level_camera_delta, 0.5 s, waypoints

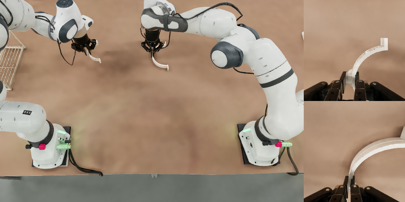R -11 1075 745, 0 93 -37, 100 3 8, 8. L -378 1022 729, 0 100 0, 98 0 21, 19. Camera 1103, -1 92 39, 100 1 0

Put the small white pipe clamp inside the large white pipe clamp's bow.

R505500510502501497493 L500500500500500500481
